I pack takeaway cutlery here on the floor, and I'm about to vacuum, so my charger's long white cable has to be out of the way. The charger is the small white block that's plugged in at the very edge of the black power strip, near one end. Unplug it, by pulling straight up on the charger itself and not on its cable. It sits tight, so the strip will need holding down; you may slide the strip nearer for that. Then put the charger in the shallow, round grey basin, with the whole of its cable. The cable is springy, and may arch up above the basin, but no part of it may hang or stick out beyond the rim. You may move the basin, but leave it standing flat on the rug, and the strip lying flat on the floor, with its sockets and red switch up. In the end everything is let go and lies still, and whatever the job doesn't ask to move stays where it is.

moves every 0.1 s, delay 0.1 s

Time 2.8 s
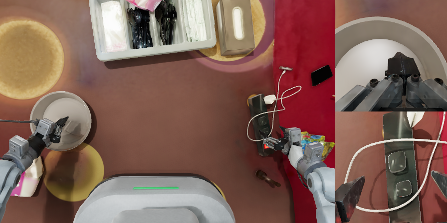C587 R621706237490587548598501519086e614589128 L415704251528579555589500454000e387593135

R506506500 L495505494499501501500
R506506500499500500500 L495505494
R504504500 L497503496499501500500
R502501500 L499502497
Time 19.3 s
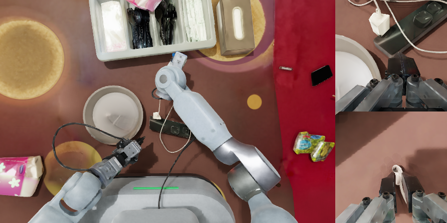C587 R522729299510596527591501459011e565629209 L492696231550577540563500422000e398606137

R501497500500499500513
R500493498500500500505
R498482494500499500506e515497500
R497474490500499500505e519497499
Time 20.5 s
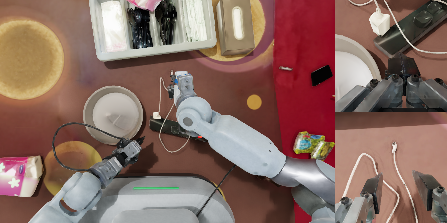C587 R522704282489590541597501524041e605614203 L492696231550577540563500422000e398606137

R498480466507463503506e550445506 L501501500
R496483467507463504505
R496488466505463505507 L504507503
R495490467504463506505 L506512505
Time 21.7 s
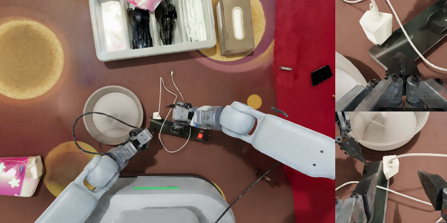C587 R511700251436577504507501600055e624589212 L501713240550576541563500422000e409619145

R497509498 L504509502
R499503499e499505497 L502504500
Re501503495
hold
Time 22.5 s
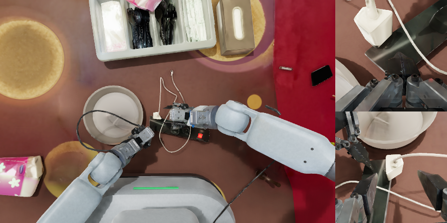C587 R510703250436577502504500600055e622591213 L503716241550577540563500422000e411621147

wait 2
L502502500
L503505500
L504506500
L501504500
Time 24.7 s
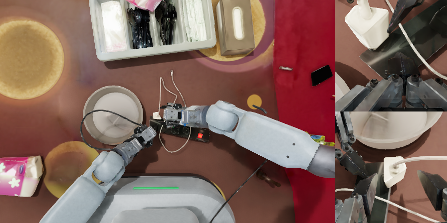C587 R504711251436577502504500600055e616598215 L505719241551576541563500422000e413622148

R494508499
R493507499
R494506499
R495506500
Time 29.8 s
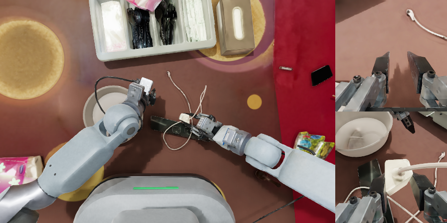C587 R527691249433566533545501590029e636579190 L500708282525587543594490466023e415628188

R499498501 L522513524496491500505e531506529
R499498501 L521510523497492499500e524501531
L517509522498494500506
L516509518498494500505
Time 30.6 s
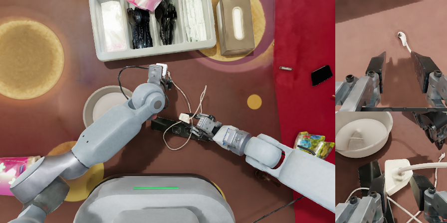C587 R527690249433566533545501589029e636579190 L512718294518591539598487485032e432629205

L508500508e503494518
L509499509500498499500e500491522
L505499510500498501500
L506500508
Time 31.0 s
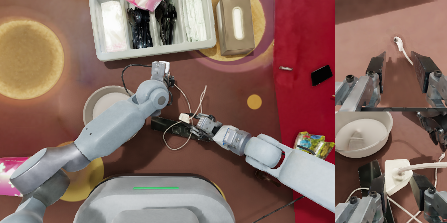C587 R527690249433566533545501589029e636579190 L514719296517591537598487487032e433627211

L508500508500498499500e502493517
L506499507e498490519
L501497507
L502497504
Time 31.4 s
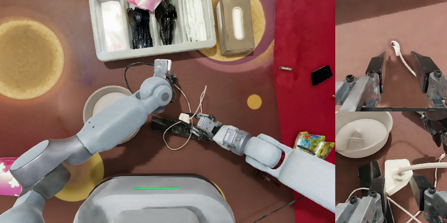C587 R527690249433566533545501589029e636579190 L516720298516592537599487490032e434625216

L502497503
L502496503
L503496503
L503496503
L503497502
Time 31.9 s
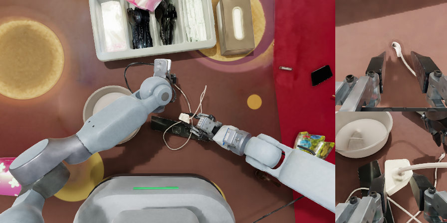C587 R527690249433566533545501589029e636579190 L516720298516591537599487490032e434625216

L502498501
hold
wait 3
L500505500500495500500
L500510501500489500500
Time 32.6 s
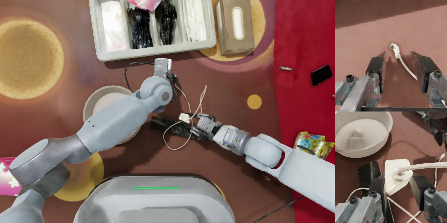C587 R527690249433566533545501589029e636579190 L517719299516591538599487491032e435625216

L500514498499487500492
L498516498499487500492e514502501
L498515500499493500494e508498506
L497512503
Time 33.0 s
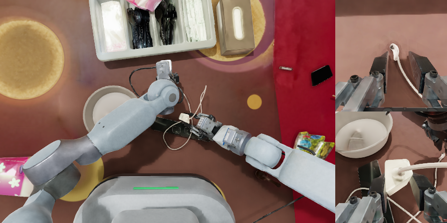C587 R527690249433566533545501589029e636579190 L517724299510591540599486507026e441626215

L497509505
L499508503
L499506502
L499506502e501496509
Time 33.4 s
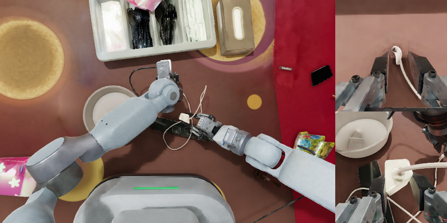C587 R527690249433566533545501589029e636579190 L517727300510591540599486508025e442626217

L499507504e502495510
L497507504
L497505502500500501476
L499502500500500501476
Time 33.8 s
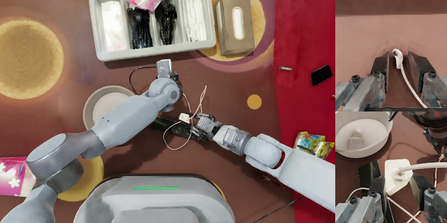C587 R527690249433566533545501589029e636579190 L517729301509591540599486508020e443625220

L499500501500500500486
L499501500500500500489
L498501500500500500489
L499501500500500500489
L499501500
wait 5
R499496500 L498485500
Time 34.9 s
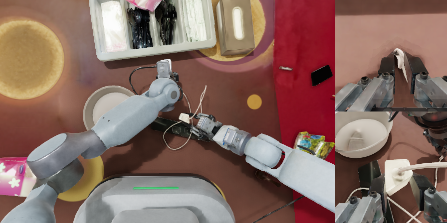C587 R527690249433566533545501589029e636578190 L517730301509591540599486508012e443624220

R498491500 L497471499500499500490
R497484501 L500452501
R497480501 L502442499501499498490
R496478501 L501434501502499497490
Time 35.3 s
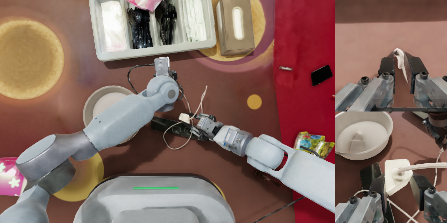C587 R527686249433566533545501589029e637576190 L514717301507592539599488510012e437624219

R495477500 L502432499502499497490
R494476500 L500430499502499498490
R494476501 L500429500502499497490
R492477502501498500490 L494430501503498497490
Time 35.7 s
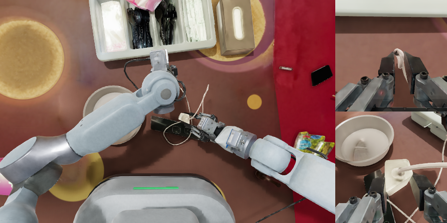C587 R525677249433566533545501589029e638572188 L512691300507591540598487512012e429622219

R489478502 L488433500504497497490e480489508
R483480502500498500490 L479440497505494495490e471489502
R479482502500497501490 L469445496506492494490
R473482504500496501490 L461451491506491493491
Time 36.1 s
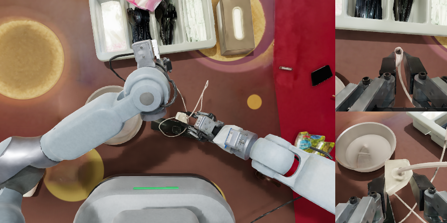C587 R521669250432567531543501590029e638570189 L503667299508589546596481519005e420619219

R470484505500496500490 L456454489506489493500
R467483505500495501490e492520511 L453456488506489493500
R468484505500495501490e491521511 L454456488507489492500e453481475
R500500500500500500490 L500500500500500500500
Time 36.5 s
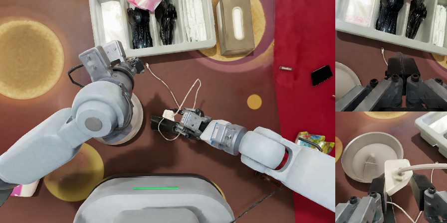C587 R509663252431567527537501593029e636576193 L484649296508584554590470533000e405616211

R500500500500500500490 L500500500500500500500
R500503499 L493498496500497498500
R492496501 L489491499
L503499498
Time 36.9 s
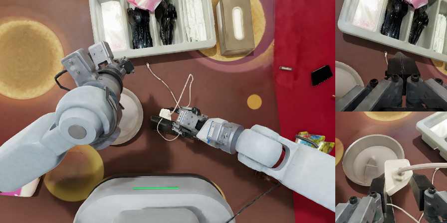C587 R508662253431567527537501593029e635578194 L480647295507583555588469535000e400613210

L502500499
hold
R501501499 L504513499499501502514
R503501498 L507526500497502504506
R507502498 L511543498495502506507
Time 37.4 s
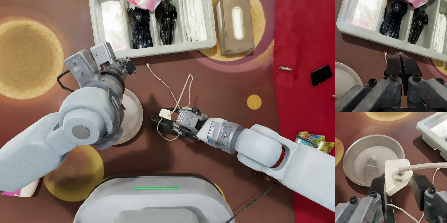C587 R508662253430567527537501593029e636577194 L482650295507583555589470534004e402614210

R509503497 L511551500495502508500
R509503496 L513559499494503509508e520507511
R510504495 L513562500494503509507e523507512
R510504494 L512561501495502510511
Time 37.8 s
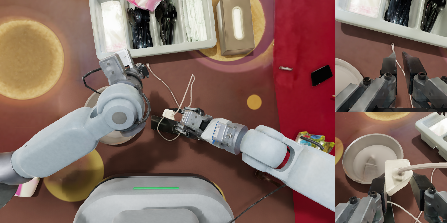C587 R511662252430566527537501593029e637575192 L487670295500587549593482533011e410618213

R510504494 L512562500495502510508
R509503495 L511559502496502509510
R508503495 L507556504497502508507
R506503496 L504550508498501506507
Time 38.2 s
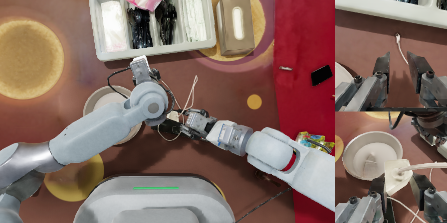C587 R514662251430566527537501593029e638572190 L493694296491589545595495530023e422621216

R505503496 L502546511498501504500
R503503497 L500540514499500503505
R502503497 L498535514
R501503497 L498528512
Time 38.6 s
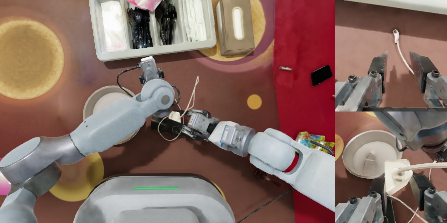C587 R516663251430566527537501593029e638571189 L496712300488589543596499529029e430623218

R501502497 L497523510
R501502498 L498512506
R501502498 L498504502
R501502498
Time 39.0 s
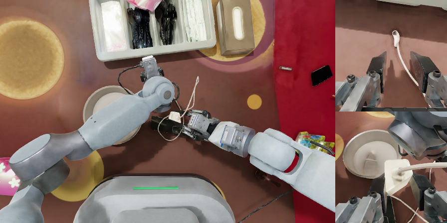C587 R516663250430567527537501593029e638571189 L495719303487589543596500530031e435623220

L500499502
L500499502
hold
hold
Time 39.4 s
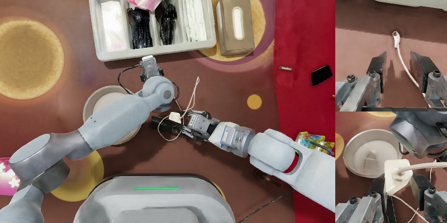C587 R516663250430567527537501593029e638571189 L495719304487589543596500530031e435623220

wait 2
L499505504499501500500
L497511507499502500500
L494513508498502500494
L493513506498502500494
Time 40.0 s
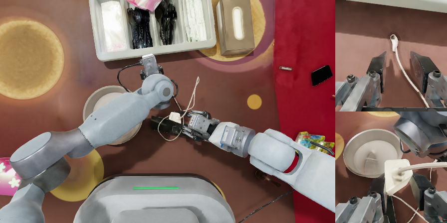C587 R516663250430567527537501593029e638571189 L495722306488590542596500527030e436623221

L495514508499501500495
L496518508
L496515506
L495512504
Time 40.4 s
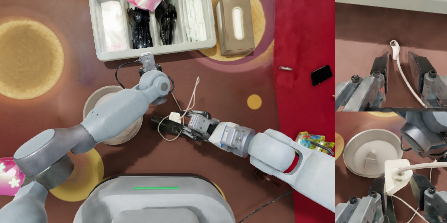C587 R516663250430567527537501593029e638571189 L494728309489590542597500526025e438622223

L497506502500500501476
L499502500500500501476e499497505
L499500500500500500486e498497505
L498500501500500500491
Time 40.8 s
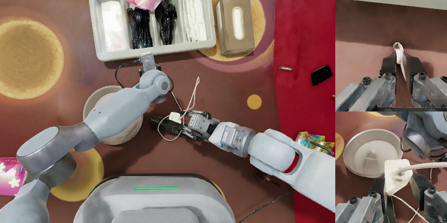C587 R516663250430567527537501593029e638571189 L494730309489590541597500526010e440622224

L498500500500500500491
L500500500500500500491
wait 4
L500495497
L501489495
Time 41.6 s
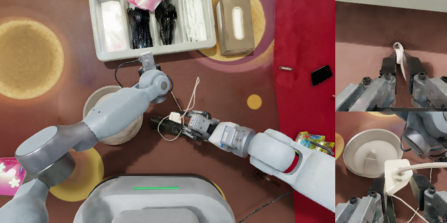C587 R516663250430567527537501593029e638571189 L493729309488590542597501526010e439621224

L504484492
L506481490
L505488494
L504496498
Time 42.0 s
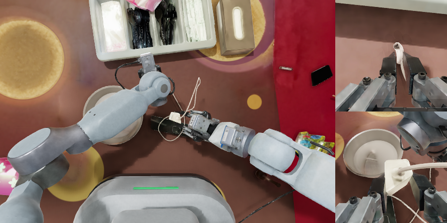C587 R516663250430567527537501593029e638571189 L493723307488590542597501526010e436621223

hold
hold
hold
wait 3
R497498501 L492490497500496497491
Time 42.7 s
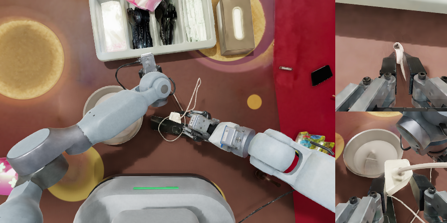C587 R516663250430567527537501593029e638571189 L494723307489590542597500526010e434621223

R494497501 L484481494499491494491
R489494502500499500490 L475469493500487490491
R487492504 L474462492501484488491
R485491505501498501490 L470457490501482487491
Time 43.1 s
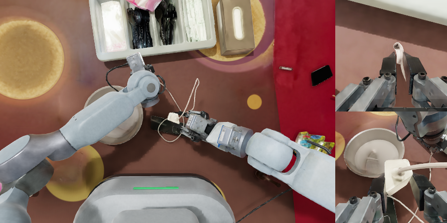C587 R514663250431568525536502593029e638573190 L485715303491592539591492540010e424621218

R484491505 L471454489501482486491
R484491505500498501490 L468453491501482485491
R483491505 L468453492500482485491
R482492506501498501490 L467452494501483484491
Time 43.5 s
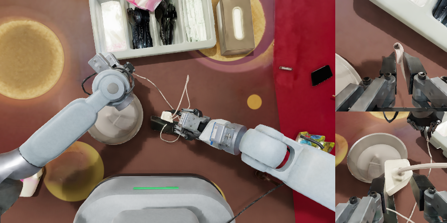C587 R508661251430567524534502594029e636576194 L471698299500593537574475563010e407618207

R480492505 L467450497502484483491e467488465
R478493506501498500490 L465451499502484482491e468486464
R477493506500497501490 L466450502503484481491
R476493507500497501490 L463451503503485482491
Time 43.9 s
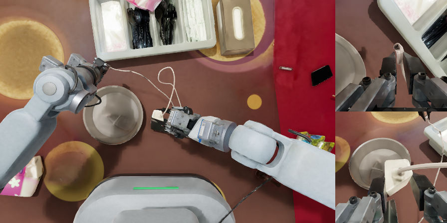C587 R500659252429567521531502595029e633582198 L458678296515591539548459578010e393613194

R478495508500498500490 L464451502503485482491
R476494507501498501490 L462453502502485482491
R476494508501498501490 L461454500502486483491
R474496508500497500490 L458457497504488489491e497496461
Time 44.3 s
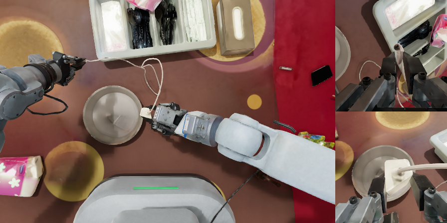C587 R491657254428567519527502596029e627588205 L444659297531583546517448584010e383605179

R472496508500497500490 L458461493506490494491e506504458
R470496507500497501490 L458466485510492502491
R468497507500496501490e478507530 L453470480512494510491
R466498507500496500490e476504534 L456474474513497515491e510491442
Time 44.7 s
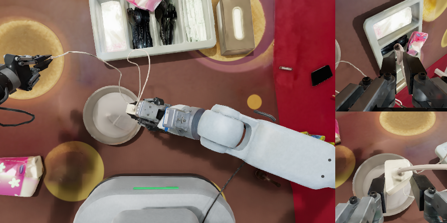C587 R480656256427566515522503597029e619594214 L426643293527576559505438578010e383603162

R466499509501496499490 L455475473514497518491e520494439
R468499508500496500490 L459477472513498517491
R469499507500497500490 L460478474512498517491
R475499507500498500490e479496526 L466483478509498514491
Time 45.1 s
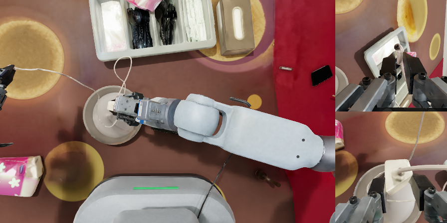C587 R466656258426567511517503599029e610596225 L408633283506567574520426565010e389599139

R479498505500498501490e483490526 L474487481507498511491
R491500506 L485493490504499506491
R497500502 L497499496
hold
